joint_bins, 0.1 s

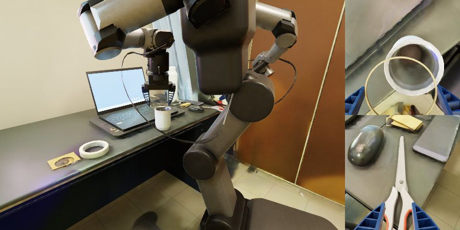R joints 59 -29 -22 -89 47 -51 -27, 43 -439 67, 73 20 -65, 26 -97 0, 31. L joints -67 38 -76 -127 -123 -86 -135, 228 17 133, 8 -12 -99, -83 -55 1, 83. Camera -188 720 378, 42 -84 -35, -90 -44 0

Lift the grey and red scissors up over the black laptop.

128 128 128 128 128 128 128 80 127 125 128 130 128 127 127 180
